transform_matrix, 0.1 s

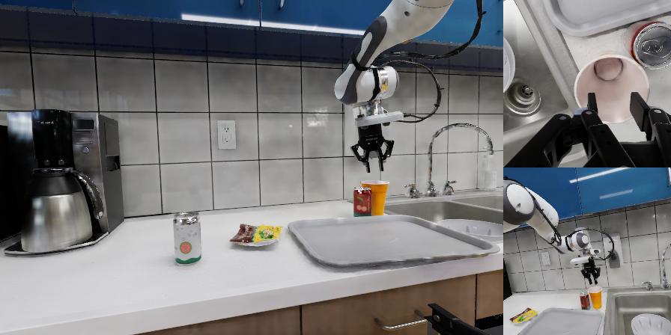R 660 -174 166, -6 -10 -99, 39 91 -12, 39. Camera -71 427 234, 97 -22 -6, -22 -97 -3
matrix: -0.918 0.393 -0.059 0.660 0.397 0.912 -0.105 -0.174 0.012 -0.119 -0.993 0.166; gripper: 0.039

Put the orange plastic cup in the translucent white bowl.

matrix: -0.891 0.446 -0.084 0.672 0.453 0.880 -0.140 -0.160 0.012 -0.163 -0.987 0.167; gripper: 0.040
